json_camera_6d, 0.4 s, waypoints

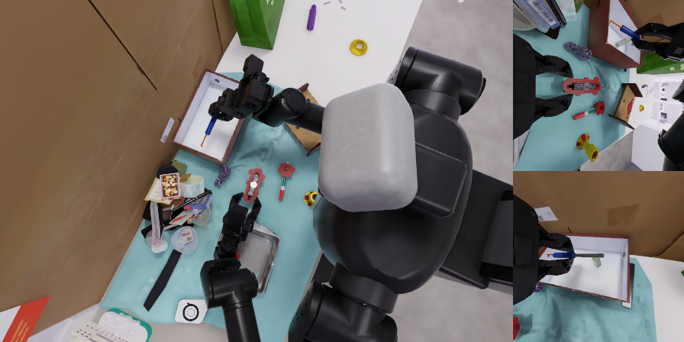R -134 -182 983, -51 7 86, 82 33 47, 16. L -25 88 1011, 25 -58 78, 95 32 -7, 42. Camera 1059, 0 -18 -98
{"right": {"position": [-0.134, -0.182, 0.983], "rotation": [0.246, -0.942, 0.229, 0.822, 0.327, 0.465], "gripper": 0.016}, "left": {"position": [-0.025, 0.088, 1.011], "rotation": [0.206, -0.754, -0.624, 0.946, 0.317, -0.070], "gripper": 0.042}}

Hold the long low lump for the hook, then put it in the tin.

{"right": {"position": [-0.146, -0.169, 1.050], "rotation": [0.311, -0.919, 0.242, 0.865, 0.379, 0.329], "gripper": 0.000}, "left": {"position": [-0.025, 0.089, 1.011], "rotation": [0.205, -0.755, -0.623, 0.946, 0.315, -0.072], "gripper": 0.000}}
